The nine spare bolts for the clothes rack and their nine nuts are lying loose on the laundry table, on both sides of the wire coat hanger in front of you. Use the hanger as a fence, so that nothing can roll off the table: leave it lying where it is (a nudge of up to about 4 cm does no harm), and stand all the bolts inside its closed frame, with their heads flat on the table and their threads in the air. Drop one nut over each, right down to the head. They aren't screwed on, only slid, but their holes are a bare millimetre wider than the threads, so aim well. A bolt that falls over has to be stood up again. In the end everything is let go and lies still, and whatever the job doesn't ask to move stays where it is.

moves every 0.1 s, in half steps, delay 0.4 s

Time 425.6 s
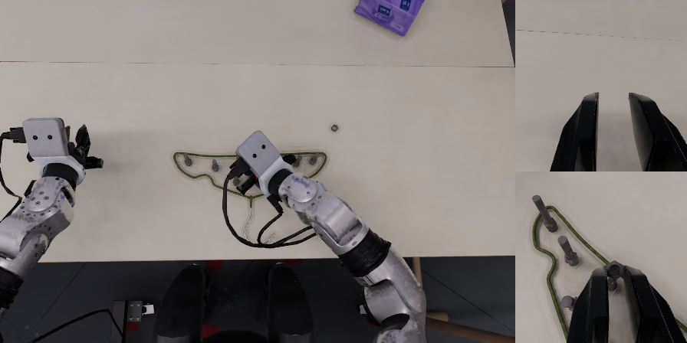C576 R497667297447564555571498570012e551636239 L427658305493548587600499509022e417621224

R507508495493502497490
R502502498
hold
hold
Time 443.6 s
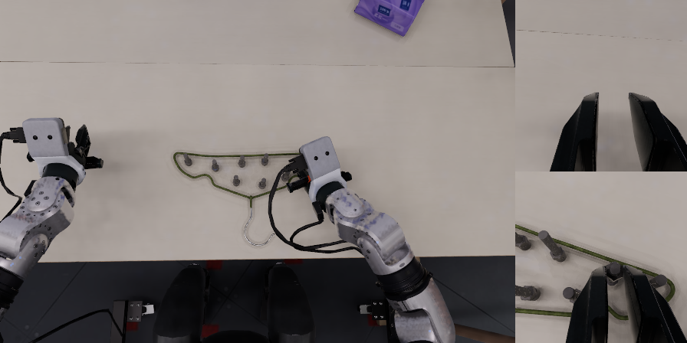C576 R525669297470565570592499540013e562638228 L427658305493548587600499509022e417621224

R500500500500500500514
R500500500500500500511
hold
hold
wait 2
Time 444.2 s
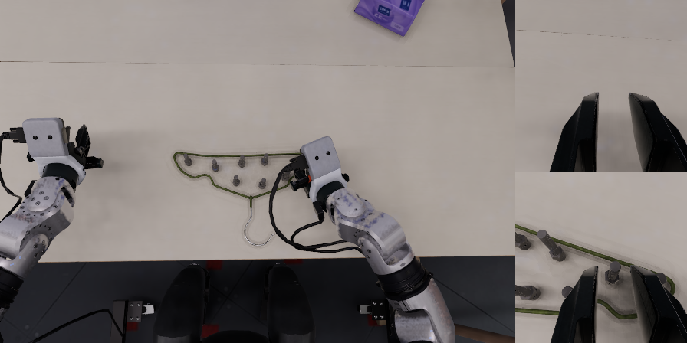C576 R525669297470565570592500539024e562638228 L427658305493548587600499509022e417621224

R498474500
R498450500
R503452493500502500500
R508468489502504500500
R519484479504508501500
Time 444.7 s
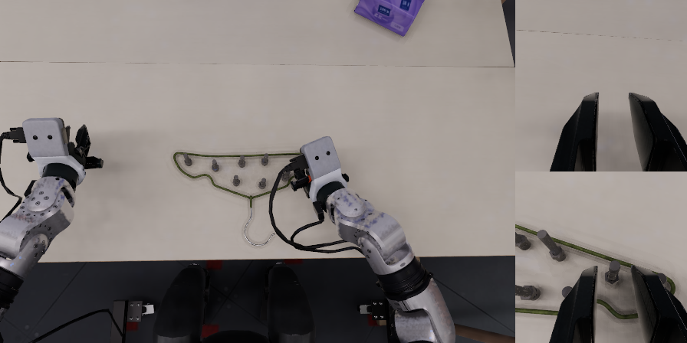C576 R525668297470565570592500539025e562638228 L427658305493548587600499509022e417621224

R528488471508510501500
R536488462511514502500
R538484459515518504500
R542482457517520505500
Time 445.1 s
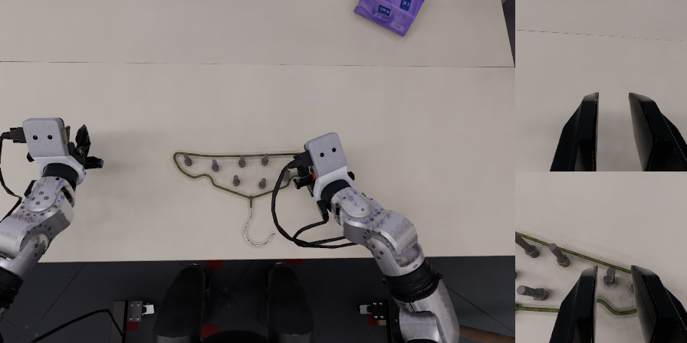C576 R526662296471564571593500538025e563637227 L427658305493548587600499509022e417621224

R542480459519520505500
R526482475515512504500
R523482480514510502500
R527486479512512500500
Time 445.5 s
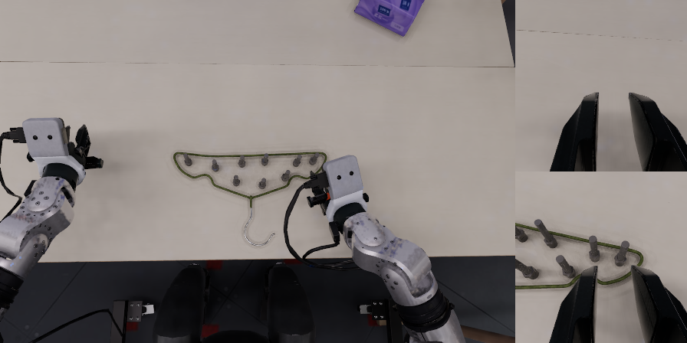C576 R533662288478560577596499528025e566639218 L427658305493548587600499509022e417621224

R530492473510512500500
R520490485508508501500
R516492487506508499500
R514494488506506499500
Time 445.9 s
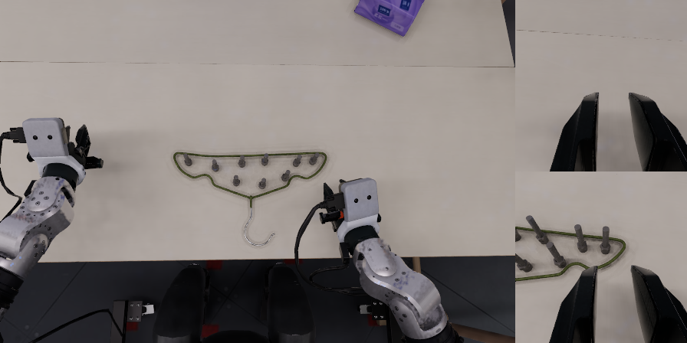C576 R538660283483554582598500520025e568640208 L427658305493548587600499509022e417621224

R516498485504506499500
R516496487504506499500
R511498490504504499500
R512498488504504499500
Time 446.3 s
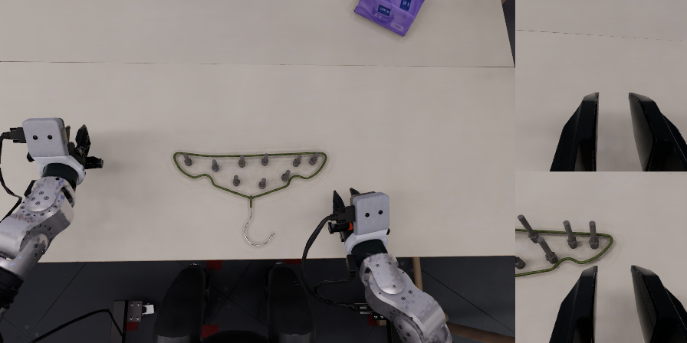C576 R542659279487550585599500515025e569640201 L427658305493548587600499509022e417621224

R512500488504506499500
R509500491
R503500495
R502502498
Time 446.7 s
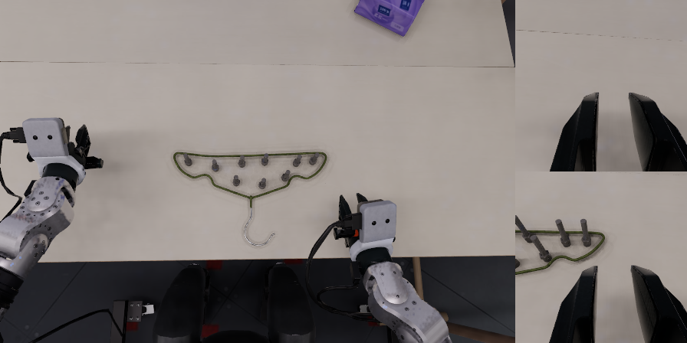C576 R544658277490548587599500511025e569639197 L427658305493548587600499509022e417621224

R501504496
R501504496
R501504496
R499506496
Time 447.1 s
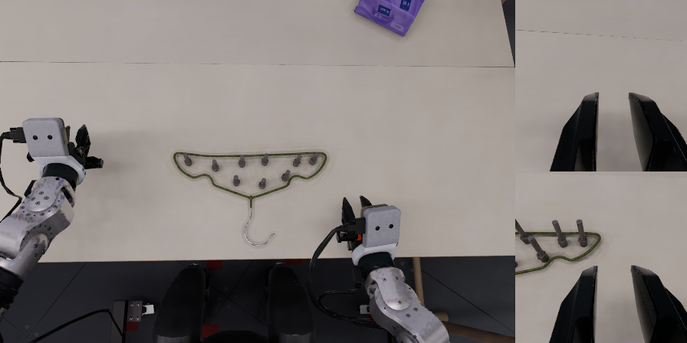C576 R545657276492547588600500509025e569639195 L427658305493548587600499509022e417621224

R499506496
R499506496
R499506496
R499506496
R499506496
R499506496
R499506496
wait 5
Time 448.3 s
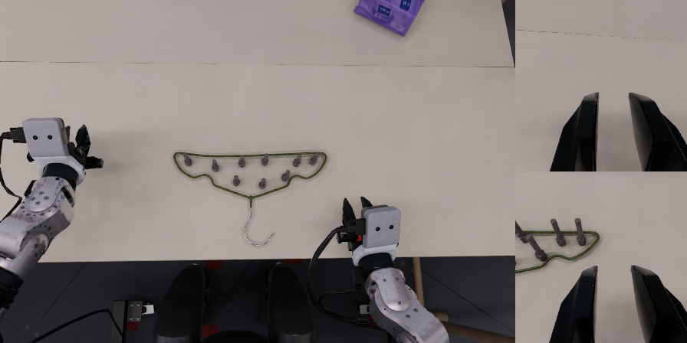C576 R546658276492547588600500509025e569639195 L427658305493548587600499509022e417621224

hold
hold
hold
hold
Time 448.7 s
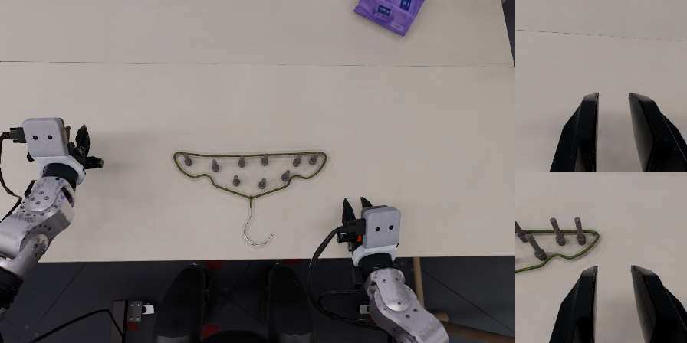C576 R546658276492547588600500509025e569639195 L427658305493548587600499509022e417621224

hold
hold
hold
hold
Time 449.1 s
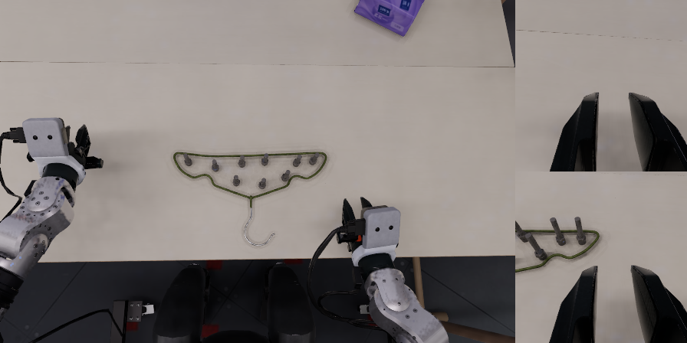C576 R546658276492547588600500509025e569639195 L427658305493548587600499509022e417621224

hold
hold
hold
hold
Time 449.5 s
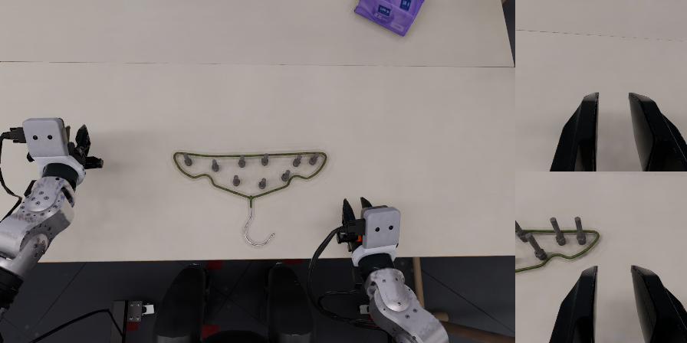C576 R546658276492547588600500509025e569639195 L427658305493548587600499509022e417621224

done
